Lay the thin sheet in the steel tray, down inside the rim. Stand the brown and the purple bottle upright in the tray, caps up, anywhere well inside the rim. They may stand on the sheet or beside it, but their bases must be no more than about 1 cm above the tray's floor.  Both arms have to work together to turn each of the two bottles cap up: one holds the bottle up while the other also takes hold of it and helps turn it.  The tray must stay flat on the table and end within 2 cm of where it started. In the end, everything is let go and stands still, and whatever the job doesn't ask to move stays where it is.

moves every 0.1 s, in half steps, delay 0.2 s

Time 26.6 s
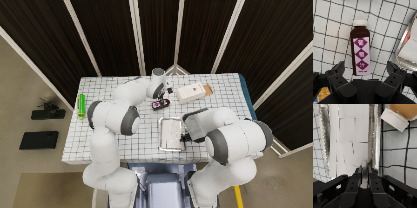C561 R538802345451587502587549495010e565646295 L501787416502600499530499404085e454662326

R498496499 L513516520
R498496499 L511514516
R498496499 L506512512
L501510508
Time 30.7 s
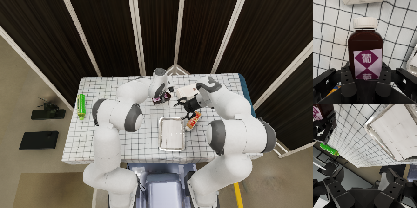C561 R528761380419557484546544423085e567647300 L503787422505600504527502404045e455665328

R482476564469518514500 L472382434498522483490
R481476566468518513500 L473380432498522483490
R481476566469518514500 L475384434498522483490
R481476566469518514500 L477384435498522483490
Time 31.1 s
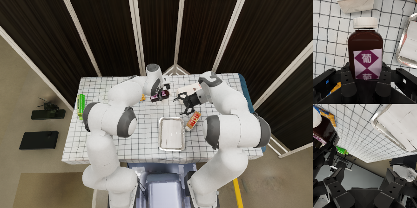C561 R526755387414549486535536413085e565648305 L500773418514599504518501402045e450657319

R481476566469518514500 L477384435498522483490
R482478564469518514500 L479386434499522482490
R484488551477512510500 L485414444500518487490
R483486552476514512500 L490444450499512492490
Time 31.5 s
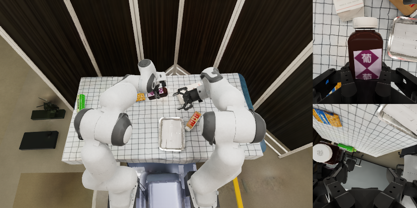C561 R524751393410542488525526407085e564650308 L498761415521598503511501401045e448652311

R481482556475514514500 L498468456498508496490
R479478557474516515500 L503482460495506496490
R484486548479510512500 L504486465495506496490
R485490544483508510500 L504484468495506496490
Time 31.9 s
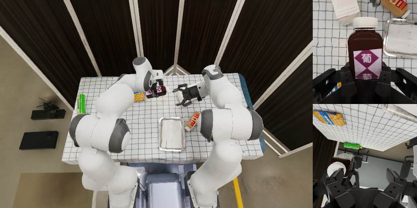C561 R522746399407535492514515402085e563651312 L496754412524597503507502400045e447649304

R484494541483508510500 L499482474
R484494538486508509500 L499482482
R483494535486506509500 L498488489
R483494535487506508500 L498494496
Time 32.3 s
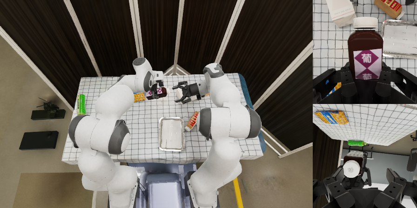C561 R522744403405532494510509401085e562652313 L497753409526597501505500400045e447649303

R483494535487506508500
R483494535487504508500 L500504503
R484496531488504509500 L502506504
R485502526492502507500 L502504504
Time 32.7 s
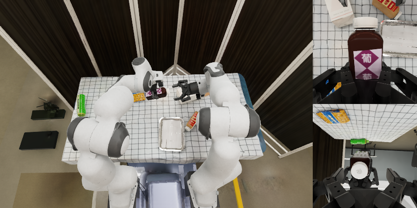C561 R521742406404529496505503400085e562652314 L496751408526597501504500400045e447648301

R488506523494500505500 L504504505
R487508520496500505500 L504504505
R487506520 L504504505
R488506519 L504504505
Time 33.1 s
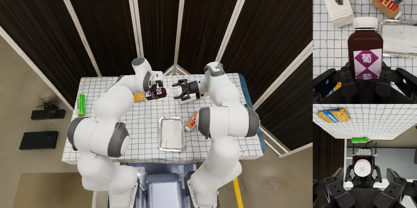C561 R521741406404528497504501400085e562652315 L496751408526597501504500400045e447648301

R491508516 L504502505
R493508512 L504502505
R497504508 L502500507
L502498507
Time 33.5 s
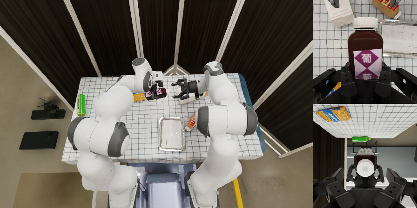C561 R519742408404526497504500400085e561653317 L496752408526597500504499400045e447648301

R500496500 L502498507
R501494498 L502498507
R501494496 L502498507
R501496496 L502498504
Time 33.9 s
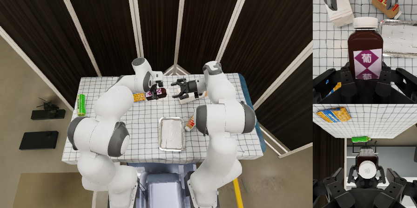C561 R519743409404526496504500400085e560654318 L496752408526597500504499400045e447648301

R501496496
R501496496
R501496496
R501496496
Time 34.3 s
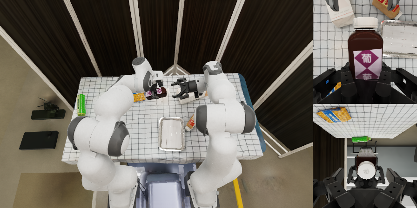C561 R519742409404526496504500400085e560654318 L496752408526597501504500400045e447648301

R501496496
R501496496
R501498496
R499500494
R499502494
R501504496
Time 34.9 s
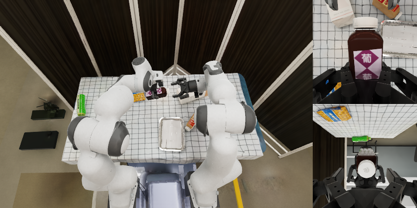C561 R519742410403526496504500400085e560654318 L496752408526597501504500400045e447648302

R500504497
hold
hold
hold
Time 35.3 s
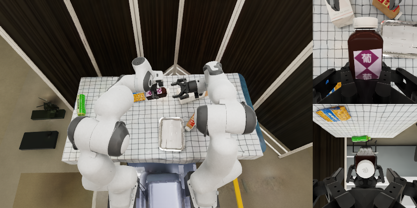C561 R519742409403526496504500400085e561654318 L496752408526597501504500400045e447648302

hold
R477500500
R454500498
R427506497
R407514497
R413518499
R427518500
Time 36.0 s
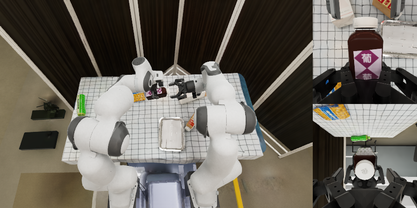C561 R514742408403525496505500400085e560654317 L496752408526597501504500400045e447648302

R458514503
R481508506
R494506508498504499460
R497504510500504500460
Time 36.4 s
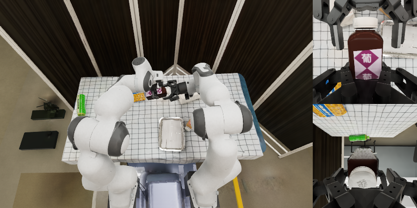C561 R503744407404526494506500400085e557654316 L496752408526597501504500400045e447648302

R497504510500504500460
R497504510500504500460
R497504508498502499460
R496504505498500499460
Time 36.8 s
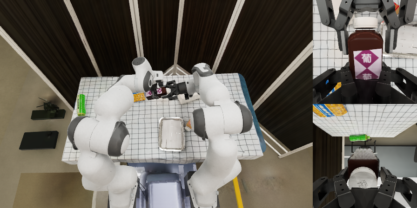C561 R503744407403526495505500400058e557654316 L496752408526597501504500400045e447648302

R496504499498500499460
R496504499498500499460
R496504499498500499460
R496504499
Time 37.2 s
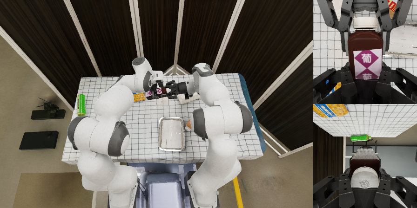C561 R504744408403526496504500400046e557654316 L496752408526597501504500400045e447648302

R496504499
R497504500
hold
R497500500499500484490 L504498501502500484490
R497496500500500467490 L507498500503500467490
R496492499502500451490 L510496500503500452490
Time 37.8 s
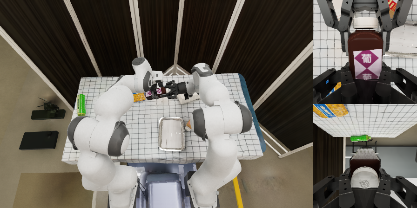C561 R503744408404526496504500400046e557653316 L496752408526597500504499400045e447648302

R497484500504500445490 L512492501505500444490
R497480500505500444490 L514486501505500444490
R498480499505498444490 L514486501505498444490
R497482498502498444490 L514486498505500444490
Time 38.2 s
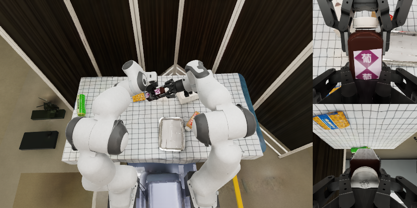C561 R502744408414550497504500400046e558650308 L497753409550587501504499400045e445648302

R497484498502500444490 L514486498503500442490
R496486499502500444490 L513488500503502442490
R497488500502502444490 L513488500503502442490
R497488500503502442490 L513488502505502441490
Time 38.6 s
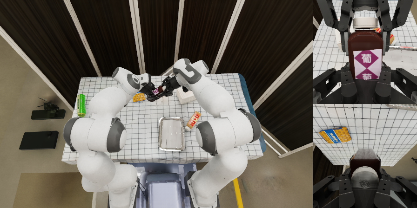C561 R501742408429570497505500400046e559648302 L498752408569572503505500400045e443649303

R498490503503500442490 L513488502503502440490
R498490503503500442490 L512488504504502438490
R496490505503500442490 L511488506504502438490
R496490505503500442490 L511488506504500438490
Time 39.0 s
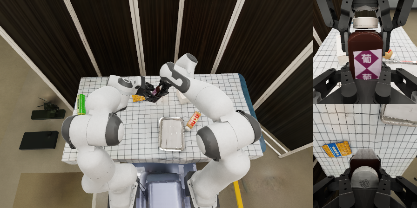C561 R499741407455589498504500400046e558647299 L499751408588547504505499400045e440651309

R497492508503498442490 L510488507504500438490
R496492509501498443490 L508488509503500437490
R496492512500498440490 L509488512501500436490
R499492514500498457490 L506488515502500451490
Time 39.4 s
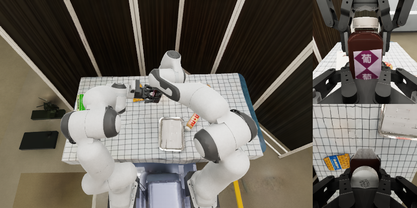C561 R497740406478598500503501400046e555647299 L500750407597524504504500400045e436654316

R504492518501498473490 L507490518501500468490
R508488519498498486490 L507490518500500480490
R514484515499500492490 L509486514501500486490
R513480512499500492490 L510482513500500487490
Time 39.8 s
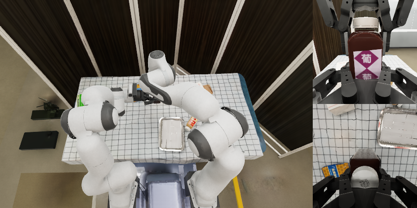C561 R495742406497600501504501400046e550649302 L499751407600505505505500400045e432659323

R514480511499500494490 L510484510501500488490
R511484508 L507488508500500490490
R508492506 L504494505500500493490
R505496504
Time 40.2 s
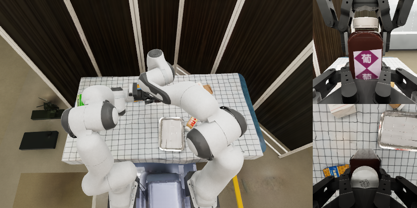C561 R496740407500600501504501400046e550649303 L501749408600502505505500400045e431660324

L497502500
L496504499
L496504499
L496502499
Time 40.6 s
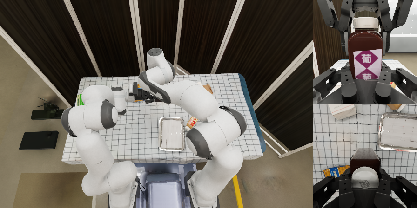C561 R496740408501600500504500400046e549649303 L501748409600500504504500400045e431661325

L496502499
L496502499
L496502499
L496502499
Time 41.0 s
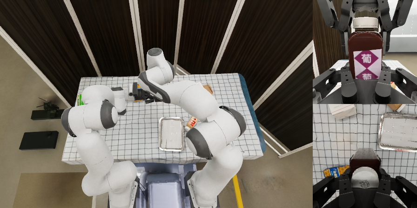C561 R496740408501600500504500400046e549649303 L501748409600499505505500400045e431661325

L496502499
L496502499
L497502498500500500540
L497502498500500500540
L497502498500500500540
L500502497499500502533
R498502496 L506500495499502502524
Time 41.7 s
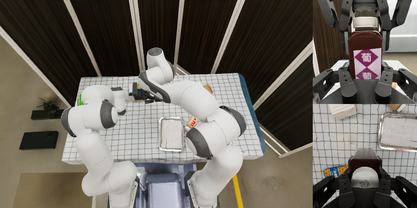C561 R497740408500600500503500400046e549649303 L500749409600499505505500400057e430661325

R495504494 L510498493499504502515
R495504494 L510498493499504502507
R496504495 L509498494
R498504496 L506500495
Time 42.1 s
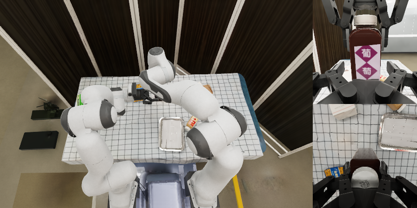C561 R497739408500600500504500400046e550649303 L500749409600499506506500400085e430661325

R499504494 L502500497
R500504497
R500504497
hold
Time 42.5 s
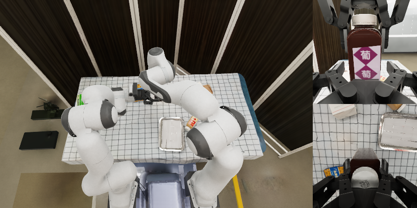C561 R497739408500600500504500400046e550649303 L501749409600499505505500400085e431661325

hold
L467498500
L438498499
L411496498
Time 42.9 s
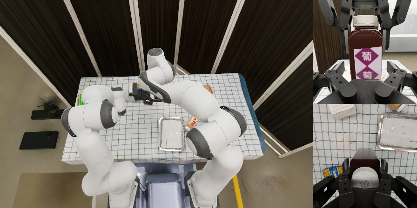C561 R497740408500600500504500400046e549649303 L501749408600499504504500400085e430661325

R509510482501488498490 L397494497
R517522460501476498490 L394492498
R523526450501472498490 L410492497
R530534437504464498490 L444492498
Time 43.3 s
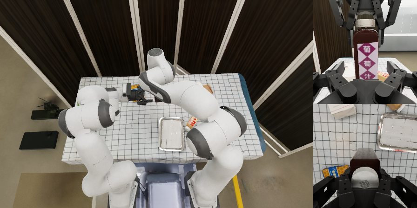C561 R497740407500600499506499400046e550649303 L489750408600500504504500400085e427661325

R534536428506458499490 L476494499
R530528440506464499490 L497496500
R529528435507462500490 L506496502
R532530431507458500490 L506498502
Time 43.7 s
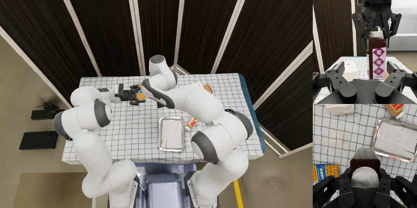C561 R500746398501600498523498403046e554647298 L479749407600500505505500400085e424661324

R525524444507466500490 L503498502
R527528438507462500490
R528530433508458499490
R522524444508464499490
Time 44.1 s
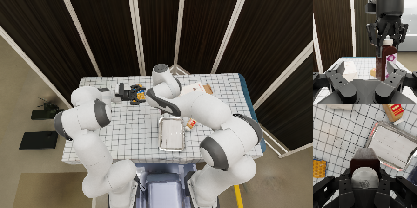C561 R504751389501600498539498408046e560645293 L480749407600500504504500400085e424661324

R524528438507462500490
R525530434507458500490
R523522447507466500490
R525526441507464500490
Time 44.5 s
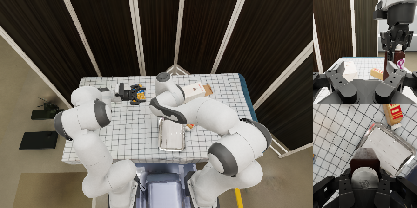C561 R508757378502600499557498418046e566644287 L480749407600500504504500400085e424661324

R527528435507458500490
R520522447509464502490
R523526440509462502490
R524528435509458502490
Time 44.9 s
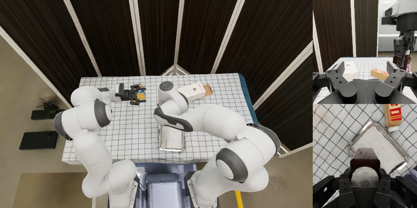C561 R512761370503600499569498428046e571644283 L480749407600500504504500400085e424661324

R520522447507464500490
R522524441507462500490
R524526438509458502490
R519520452509466502490
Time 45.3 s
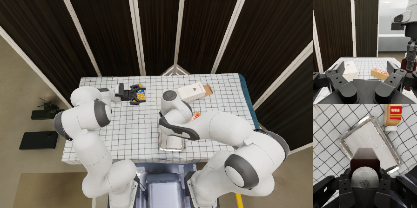C561 R516767360503600500582498443046e577645278 L479749407600500504504500400085e424661324

R521526446509462502490
R521528446509460502490
R515524456509466502490
R512532471509472502490
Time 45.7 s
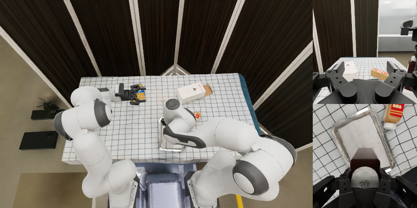C561 R519771352503600501590498456046e582646274 L479749408600500504504500400085e424661324

R505534486507478500490
R503536500507482500490
R502534507506484499490
R502530511506488499490
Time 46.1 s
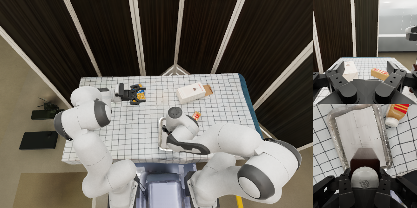C561 R521776345502600503595499469046e584646272 L479749408600500504504500400085e424661324

R504528515506492499490
R502526517504494498490
R502526517504496498490
R502526517
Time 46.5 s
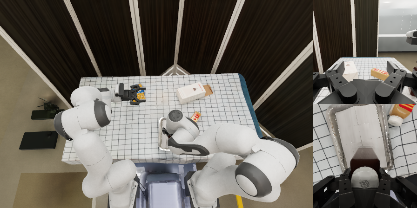C561 R521780345501600504596500473046e583646274 L479749408600500504504500400085e424661324

R502526517
R502524517
R502518517
R502512517
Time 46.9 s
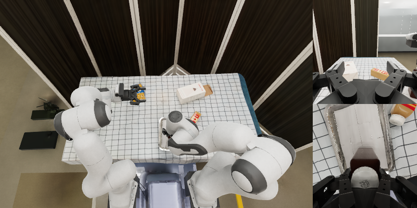C561 R521783345501600504596500473046e580645276 L479749408600500504504500400085e424661324

R502508517
R502506517
R502504514
R503504512
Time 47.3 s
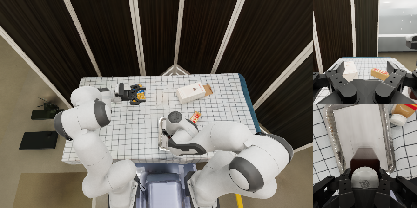C561 R521784345501600504597500474046e579645277 L479749408600500504504500400085e424661324

R503502510
R503502510
R502500507
hold
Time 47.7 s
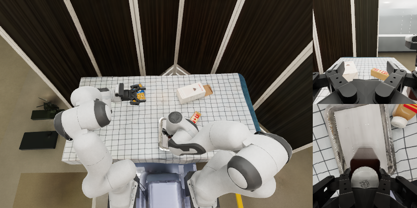C561 R521784346501600505597500474046e578645278 L479749408600500504504500400085e424661324

hold
hold
hold
hold
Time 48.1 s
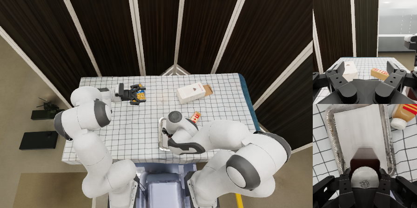C561 R521784347502600505597500474046e577645278 L479749408600500504504500400085e424661324

hold
hold
hold
R500500497500500500529
R500500497500500500529
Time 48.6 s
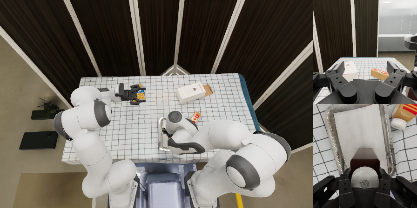C561 R521784347502600505597500474046e577645278 L479749408600500504504500400085e424661324

R500500497500500500529
R500500497500500500521
R501500496500500500512
hold
